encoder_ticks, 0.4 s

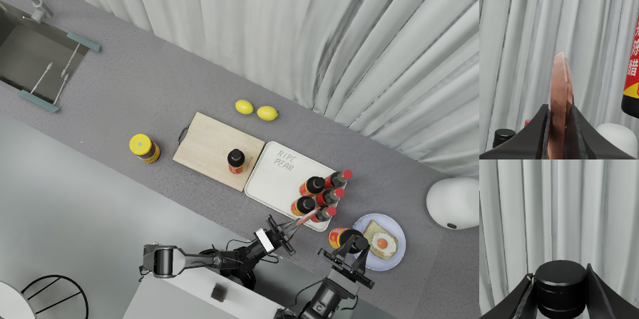R joints 22 80 -128 -40 51 25, 332 -260 548, 98 -14 11, -14 -99 1, 31. L joints -64 105 -85 -42 -51 36, 337 -136 313, 82 -46 33, -52 -85 11, 10. Camera 228 19 1418, 19 9 -98, 43 -90 0
2300,2960,592,1596,2624,2331,31,1322,3238,1085,1570,1472,2456,10

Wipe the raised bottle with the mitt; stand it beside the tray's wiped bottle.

2300,2959,590,1589,2612,2332,0,1303,3251,1032,1587,1478,2516,0
